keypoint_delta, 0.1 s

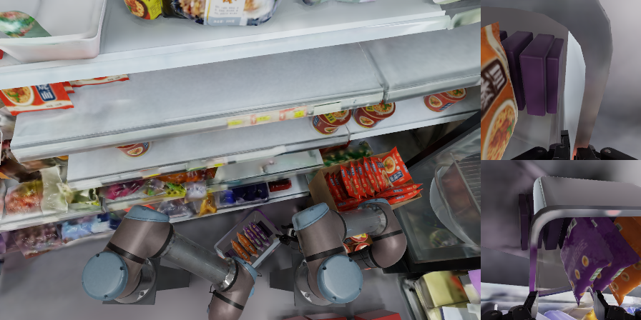R 268 1637 276, -70 65 30, -58 -26 -77, 65. L -42 1749 102, -35 81 47, -71 10 -70, 5. Camera 1934, 2 91 41, 100 -2 0

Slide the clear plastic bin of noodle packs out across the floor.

R500500500502502503497499496 L501500498503499504496500497
